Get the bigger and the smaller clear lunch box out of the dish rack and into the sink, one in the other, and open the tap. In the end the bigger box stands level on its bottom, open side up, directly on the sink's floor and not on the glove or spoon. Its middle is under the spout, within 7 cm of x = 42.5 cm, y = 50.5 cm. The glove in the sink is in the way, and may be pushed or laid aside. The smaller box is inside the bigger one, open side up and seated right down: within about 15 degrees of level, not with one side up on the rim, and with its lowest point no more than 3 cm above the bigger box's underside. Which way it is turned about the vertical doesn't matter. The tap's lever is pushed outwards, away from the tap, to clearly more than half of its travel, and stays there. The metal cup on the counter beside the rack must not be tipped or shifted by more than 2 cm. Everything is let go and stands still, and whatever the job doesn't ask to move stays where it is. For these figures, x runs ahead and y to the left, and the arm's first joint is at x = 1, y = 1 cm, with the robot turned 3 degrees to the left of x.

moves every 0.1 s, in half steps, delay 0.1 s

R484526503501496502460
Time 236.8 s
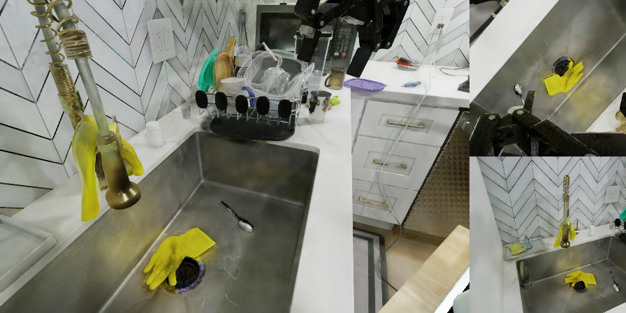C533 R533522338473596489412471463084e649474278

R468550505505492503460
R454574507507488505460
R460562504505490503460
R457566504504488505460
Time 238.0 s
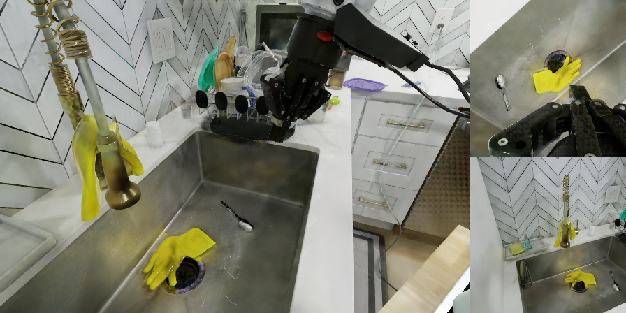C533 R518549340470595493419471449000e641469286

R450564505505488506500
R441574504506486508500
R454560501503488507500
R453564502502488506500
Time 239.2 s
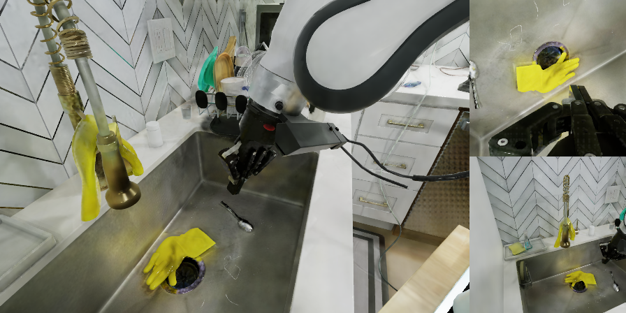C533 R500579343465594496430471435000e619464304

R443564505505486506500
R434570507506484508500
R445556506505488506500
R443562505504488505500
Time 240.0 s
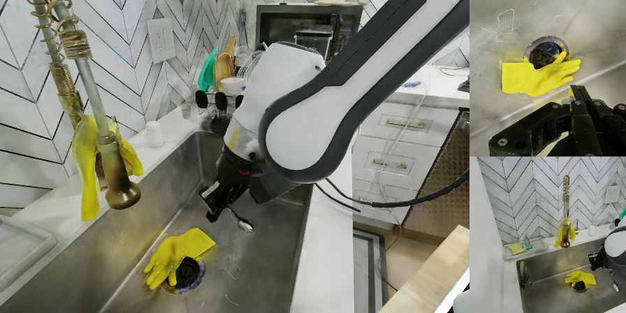C533 R489598343462592497438473426000e600469320

R437564495502492506500
R431572494505490506500
R426580491504494505500
R424584489
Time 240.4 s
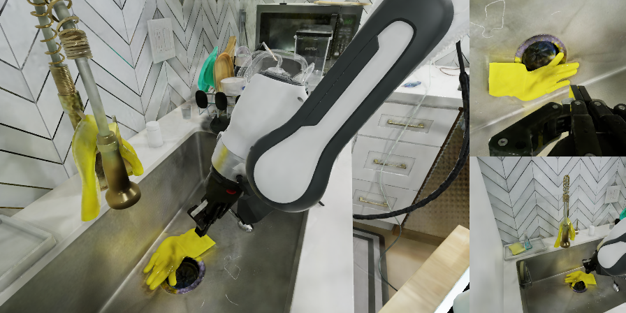C533 R482607341460592497443473422000e589474326

R423586488
R440560492
R438558491
R437558489
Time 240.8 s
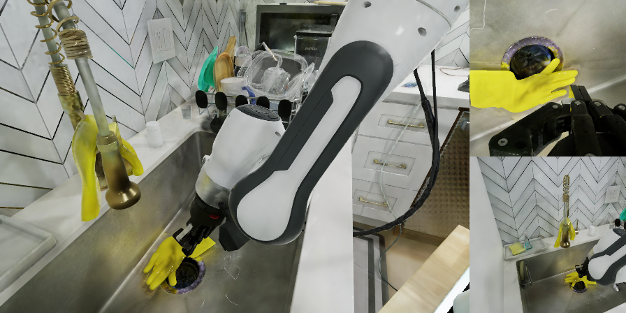C533 R475618339461592497443473422000e578482329

R431566484
R443552487
R441558484
R438562484
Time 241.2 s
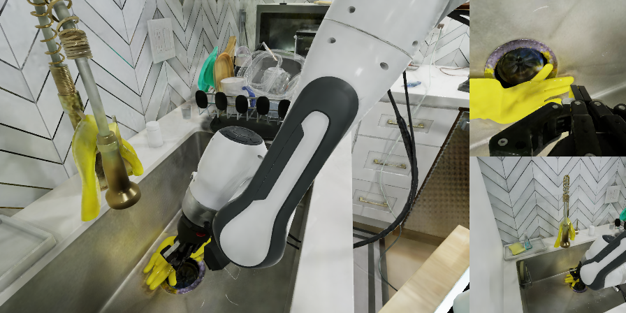C533 R469627335461592497443473422000e570489328

R431570481
R442554488
R446556490
R451554493
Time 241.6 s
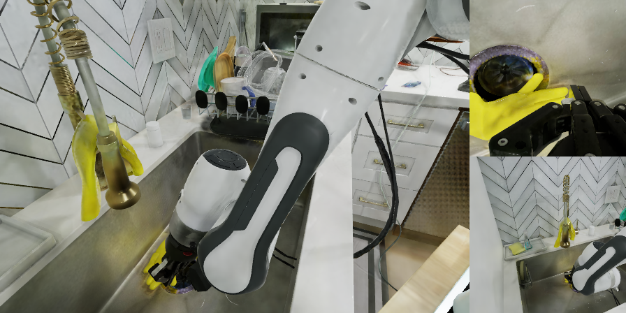C533 R463636331461592496443473422000e562497327

R453550497
R458546496
R465532498
R471528503
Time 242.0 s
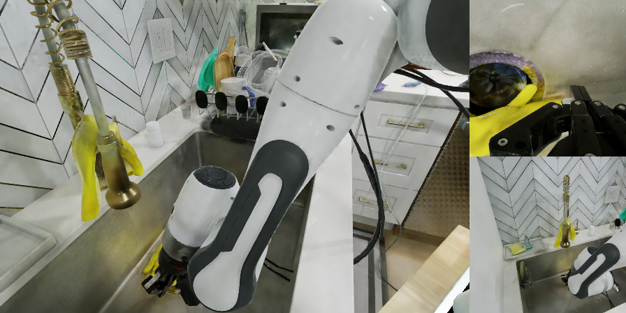C533 R459643330461592496443473422000e558503326

R478522505
R482520507
R484520505
R484520505
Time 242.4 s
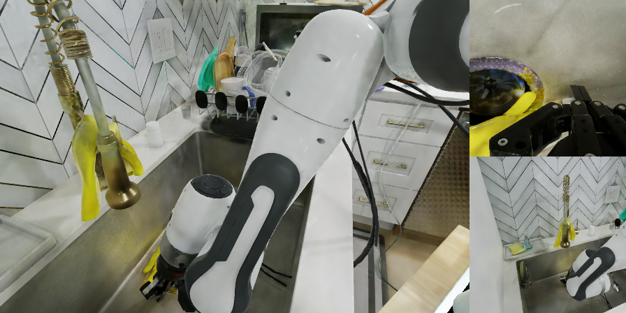C533 R458646330461592497443473422000e556506326

R484520505
R484520505
R484514505
R485508504
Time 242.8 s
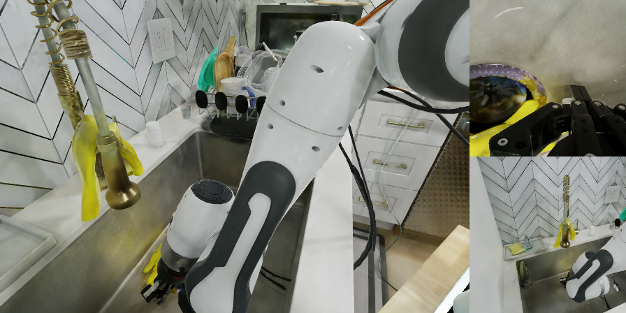C533 R458649330461592497443473423000e555508326

R487502506
R487500506
R487498506
R487498506
R488498504
R488498504
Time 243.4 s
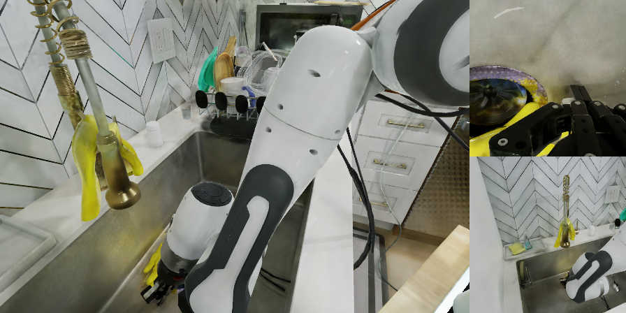C533 R458649330460592497443473422000e554509326

R490500503
R491500502
R493500503
R493500503
R493500503
R493500503
R493500503
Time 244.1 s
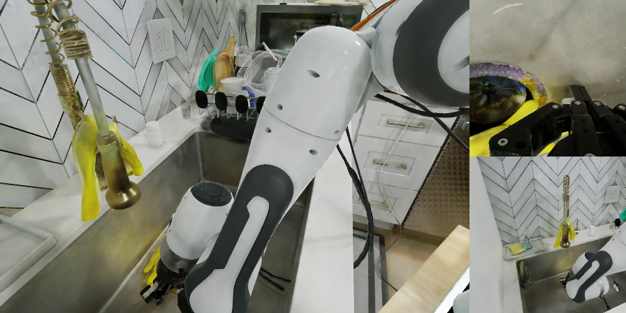C533 R457649330460592497443473422000e554509326

R494500502
R496500501
hold
hold
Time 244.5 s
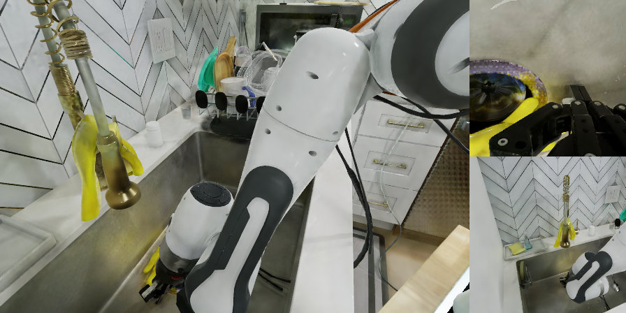C533 R456649331459591498443473422000e554509326

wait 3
R506500521
R512500540
R517500556
R520500566
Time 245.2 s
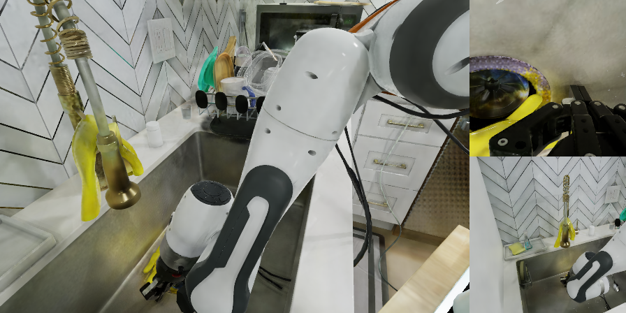C533 R457649335459591499442473423000e555510328

R523500566
R524498561
R524498555497494500500
R526498551497494500500
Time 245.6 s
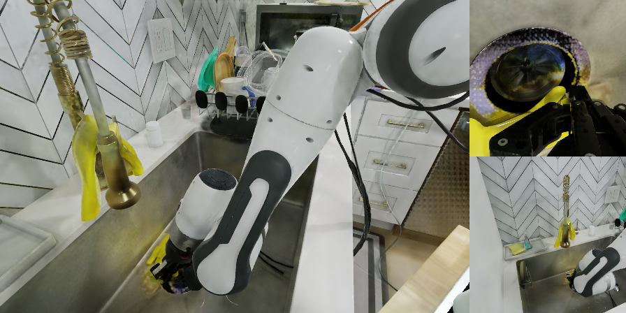C533 R459650346459591500441473424000e556510335

R526498551497494500500
R528498550496494498500
R528496550496494498500
R529496551496492498500
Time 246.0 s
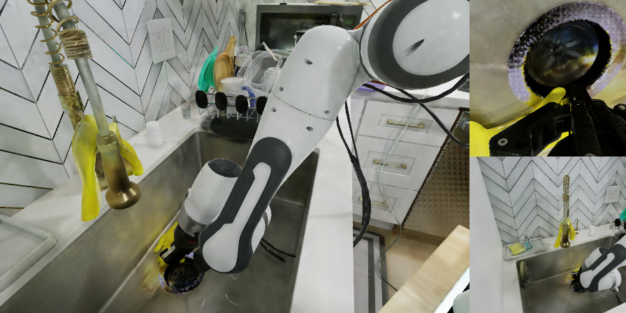C533 R462650356458591500441473424000e559510342

R524480532496492498500
R518464516496492498500
R514436491496494495500
R514412476496494495500
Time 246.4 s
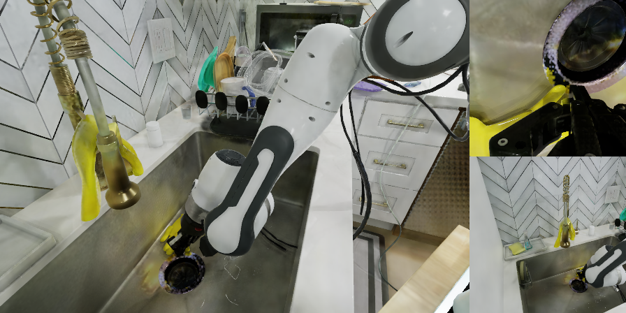C533 R463648363457590500441472424000e562508346

R529380472495506491500
R548358477494518487500
R566346483495530484500
R577338487495536481500
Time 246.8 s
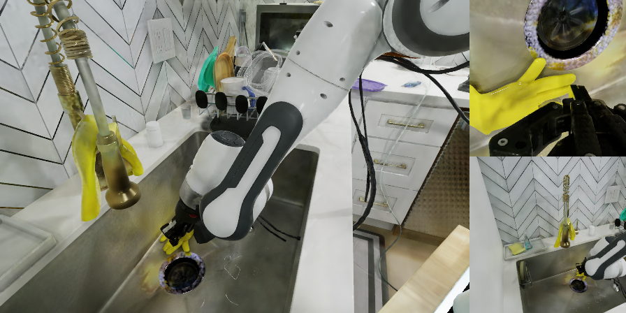C533 R462632362459591502436473428000e567498340

R570380485496526485500
R560424482494516489500
R550468482494508492500
R542496489494506492500
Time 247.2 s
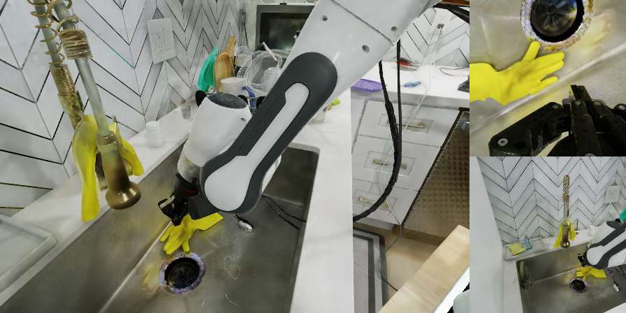C533 R467616361463593506429475435000e573487331

R534504491495504494500
R526502491495502494500
R521498488495502497500
R520496489495502497500
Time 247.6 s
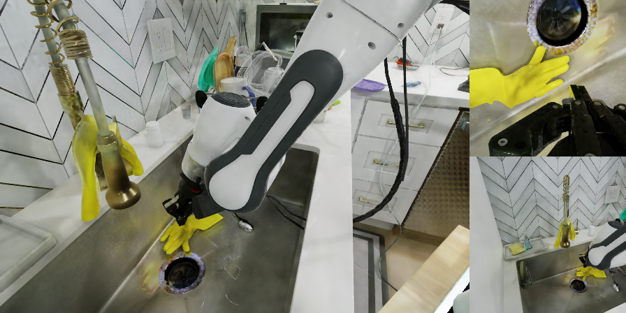C533 R468617361464593506427476436000e574486331

R518496488495502497500
R518496488495500497500
R518496488
R518496488
R518496488
R518496488
R518494488
R514492489
R511492494
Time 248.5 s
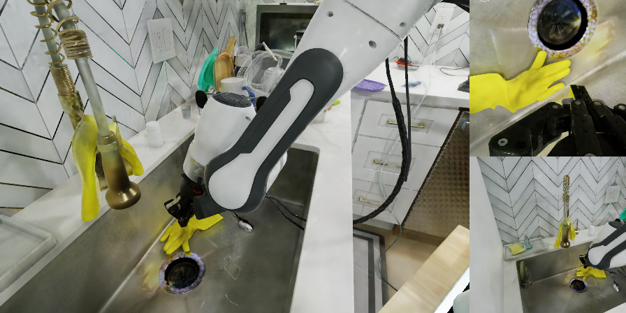C533 R470618360465593505426475437000e574485331

R507494497
R506496498
R504496499
R504496499
R504496499
R504496499
R504496499
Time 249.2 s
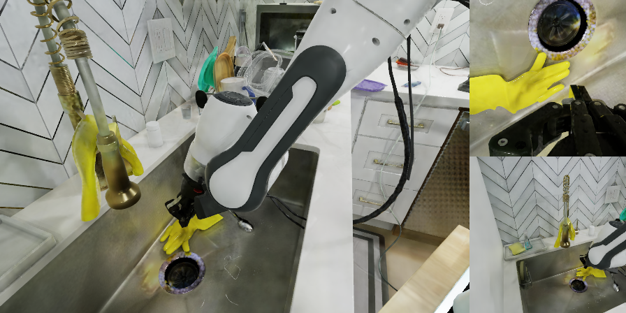C533 R470617360465594504426475437000e575485331

R504496499
R503496500
hold
hold
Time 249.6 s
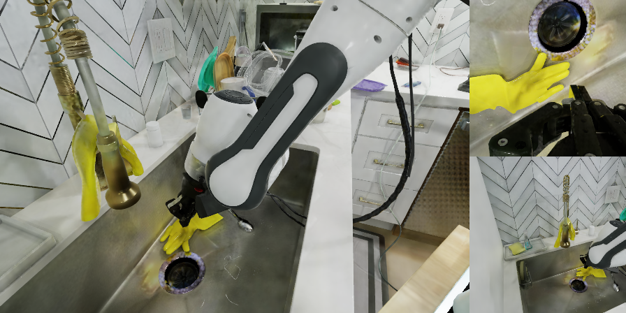C533 R471617360465594504427475436000e575484331

hold
hold
hold
R521464514502514496540
R541426528502528493540
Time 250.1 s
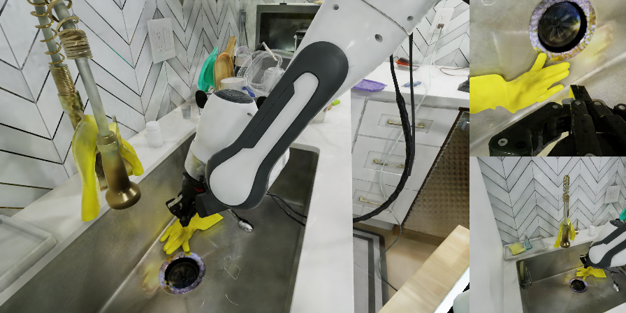C533 R471616360465594504427476436003e577483329

R561390540502540490538
R571366540504546489529
R578358539504548486520
R583362538504550486511
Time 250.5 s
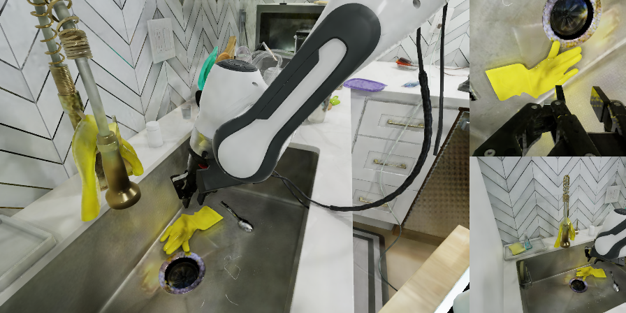C533 R479600367472596510415481452040e586476324

R582366541506550488500
R579372544506550488500
R578374545507550489500
R573374546507552489500
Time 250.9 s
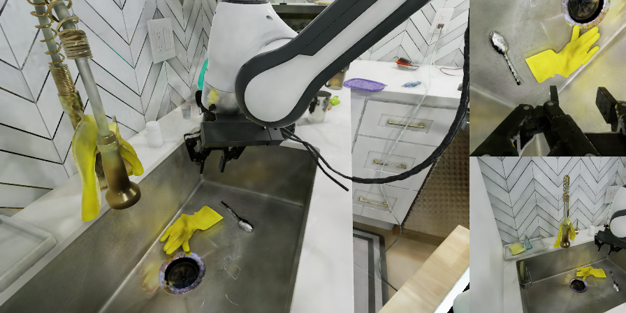C533 R491580372483597516405488473042e602468320

R569372550507552489500
R564370554508552488500
R563374562510552490500
R561378569511552488500
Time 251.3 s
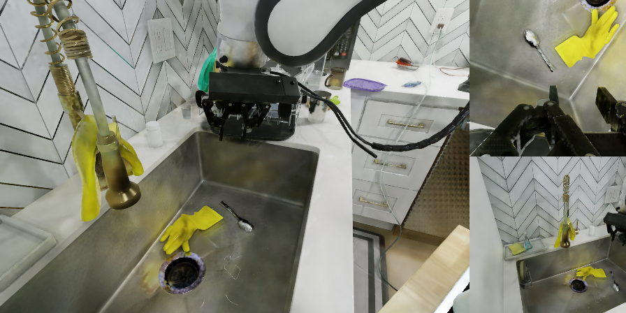C533 R503561377493598519400494495042e613465318

R564390579511552488500
R565400586511552488500
R559420591516546492500
R554436592523538497500
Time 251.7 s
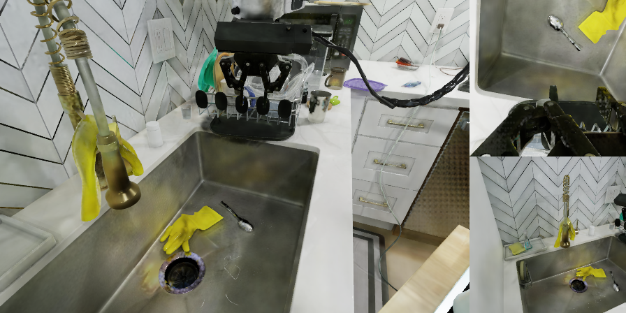C533 R515546386503598521402500517042e619464317

R547452586526532500500
R548464585527528501500
R549470586525528503500
R553474588525526503500
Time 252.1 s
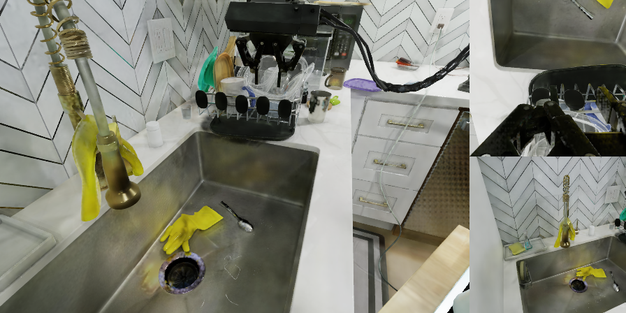C533 R523539396507595529404498529042e622464317

R556480588527526504500
R556482591528524506500
R551486588528522506500
R534490570523518507500
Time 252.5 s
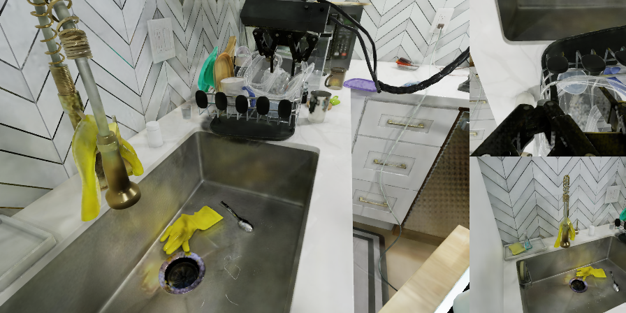C533 R533536407511592537408495539042e625464316

R526494564521516506500
R518494557519514508500
R515494557519512508500
R514494553519510508500
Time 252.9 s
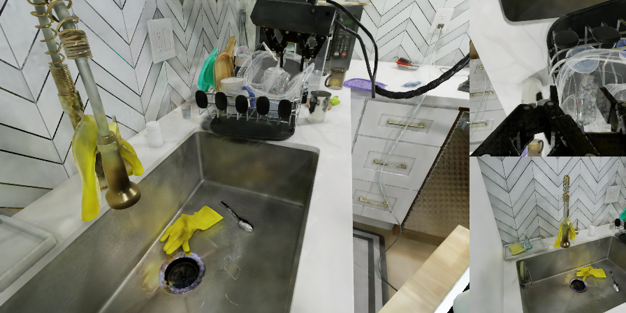C533 R538535413513590542411492544042e627464315

R511494548518510506500
R507494543515508506500
R503494539515508506500
R502496540515506506500
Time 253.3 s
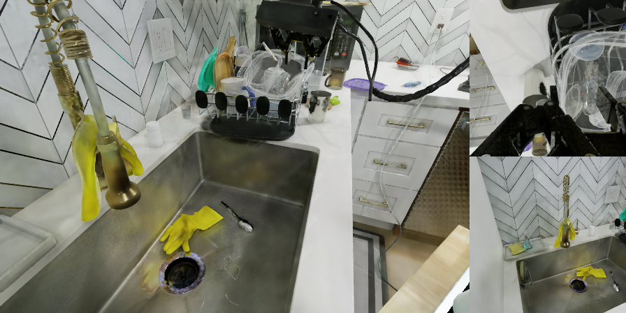C533 R542535417513589544412490547042e628464315

R502496540515506506500
R503496539513506507500
R499496534512506506500
R496496529512504506500
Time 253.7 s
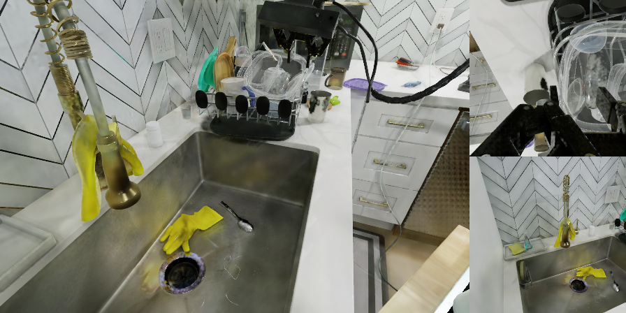C533 R543534419514588546413489548042e628464315

R490496526509504505500
R489498524509504505500
R489498524509504505500
R489498524509504505500
R489498524509502505500
R489498524509502505500
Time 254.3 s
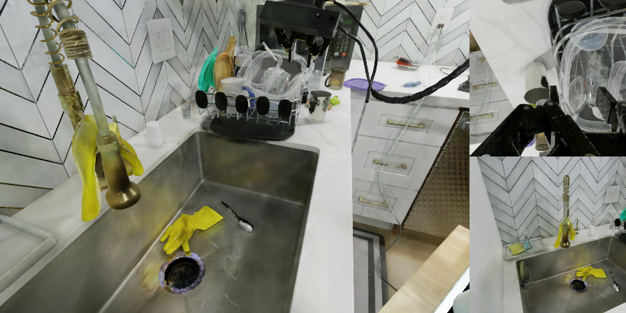C533 R543534420514587547413488548042e628464315

R491500520508502504500
R491500518508502504500
R490500516507502502500
R491500515507502502500
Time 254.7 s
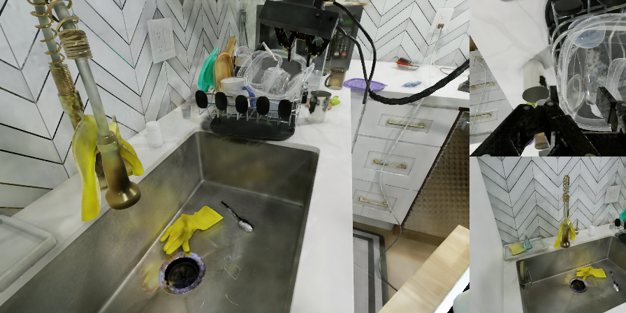C533 R543534420513587547413487548042e628464315

R491500515507502502500
R491500515507502502500
R491500515507502502500
R491500515507502502500
R491500515507502502500
R490500513507502502500
R490500513507500502500
R490502513
R490502510
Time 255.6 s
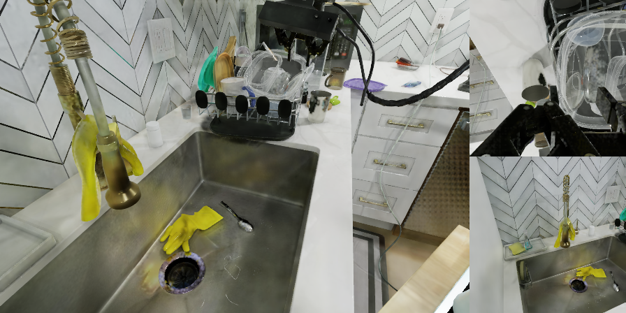C533 R543534421513587548414486548042e628464315

R492500509
R493500511
R493500511
R493500511
R493500511
R492500509
R493502508
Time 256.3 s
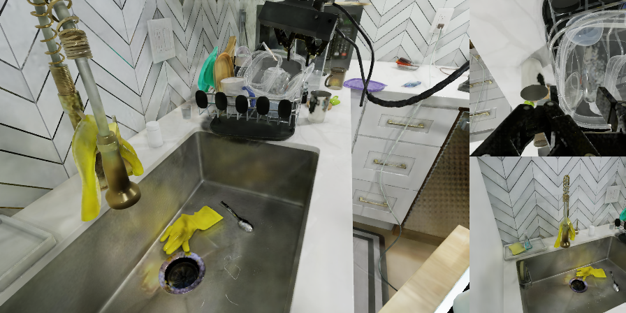C533 R543534422513586549414485548042e628464315

R494502505
R494502505
R494502505
R494502505
R494502505
R494502505
R495502504
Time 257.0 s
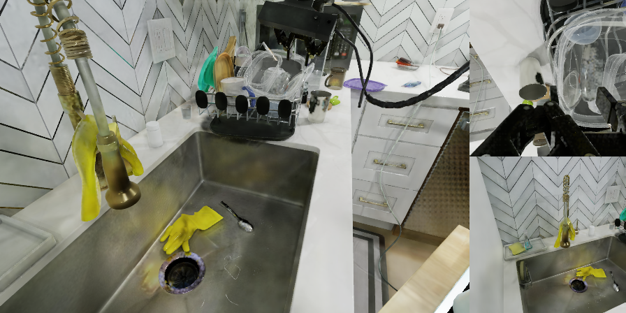C533 R543534422512586550414485548042e628464315

R495502504
hold
hold
hold
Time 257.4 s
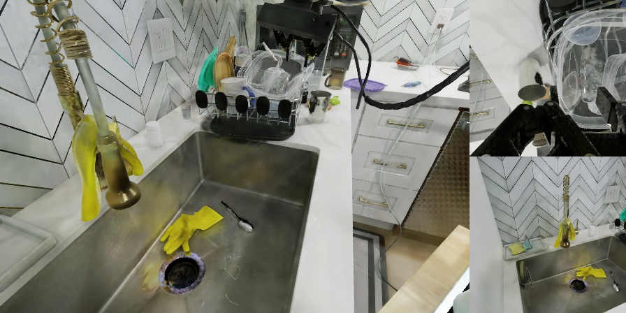C533 R542534422512586550414485548042e628464316

hold
R509522514
R519548523499500498500
R528568531
R526564525
R523556522
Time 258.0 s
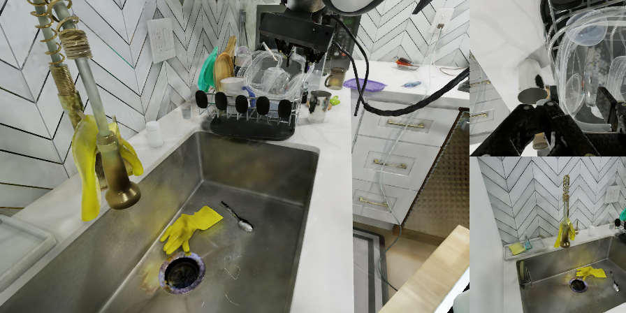C533 R545542426513586549414485548042e627464317

R518546519
R515540519
R515532516
R511528514
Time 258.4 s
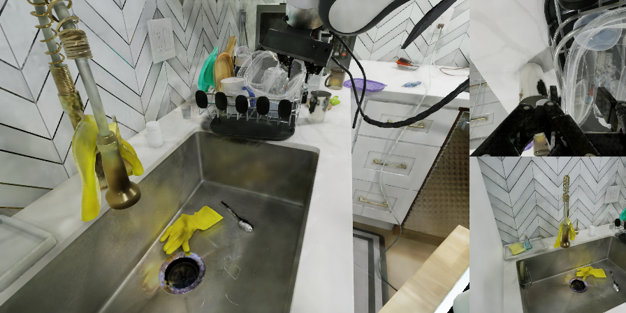C533 R546548429513586549414486548042e625464318

R510524512
R509522511
R509520511
R510520510
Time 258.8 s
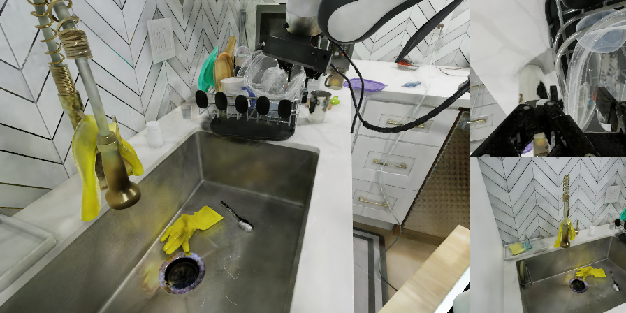C533 R547551431513586549413486548042e623464319

R510520510
R509516508
R508512507
R508506504
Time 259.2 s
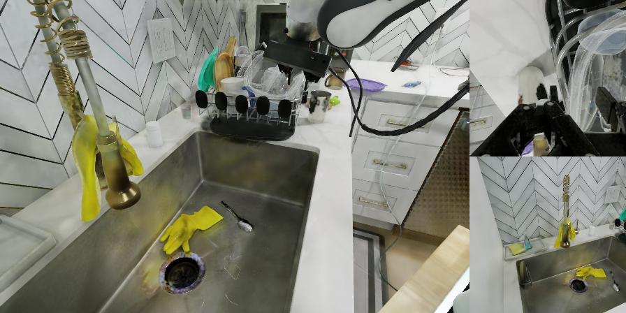C533 R547553432513586549413486548042e622465320

R507504502
R507502502
R507502502
R508502501
R508502501
R507502499
R504502499
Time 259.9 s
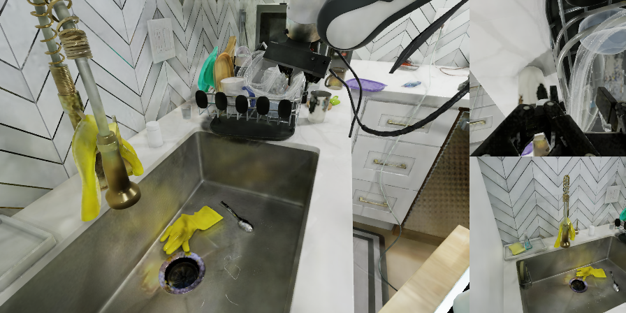C533 R548553432513586549414486548042e622465320

R504502499
R504502499
hold
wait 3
R499498496
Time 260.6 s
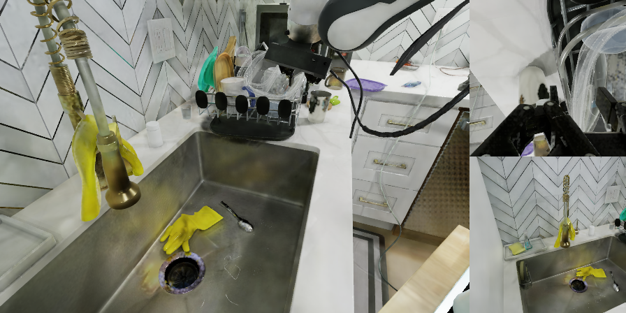C533 R548554432513586549414486548042e622465320

R499498496
hold
hold
hold
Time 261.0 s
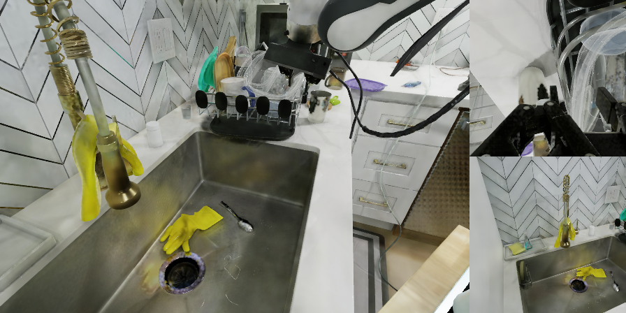C533 R548554432513586549414486548042e622465320

hold
R502498499499500498460
R502498499499500498460
R502498499499500498462
R502498499499500498472
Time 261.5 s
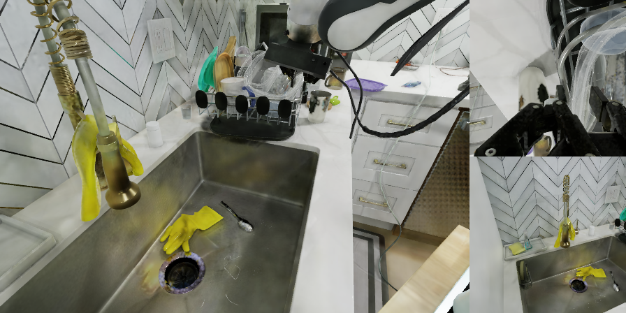C533 R548554432513586549414485548019e622465320

R502498499499500498481
R502498499499500498482
R502498499499500498482
hold
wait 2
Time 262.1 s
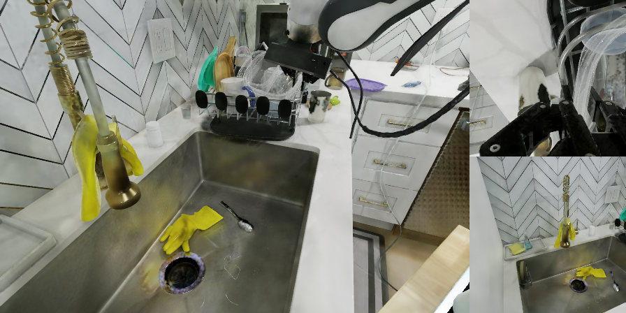C533 R548554432513586549414486548018e622464320

hold
R495466484
R491432466
R484402451
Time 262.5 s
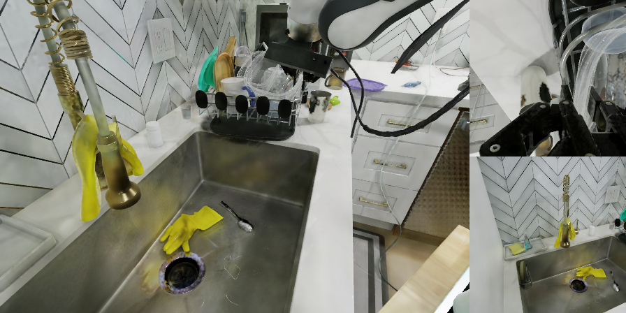C533 R548551431515586549414487549018e624464319

R478388441
R466414427493496503490
R457448419484492503490
R459478430483490501490
